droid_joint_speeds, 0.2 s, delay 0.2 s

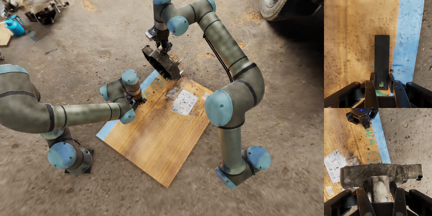R joints 120 -56 47 -82 -90 80, 565 1 328, 1 0 -100, 77 64 1, 49. L joints 31 -81 123 -135 -88 -27, 364 147 78, 6 -1 -100, 51 86 2, 31. Camera -142 3 1117, 41 -1 -91, 1 -100 1

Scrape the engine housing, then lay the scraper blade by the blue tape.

[0.00, 0.00, 0.00, 0.00, 0.00, 0.00, 0.87, -0.02, -0.13, 0.05, -0.04, 0.12, -0.24, 0.99]
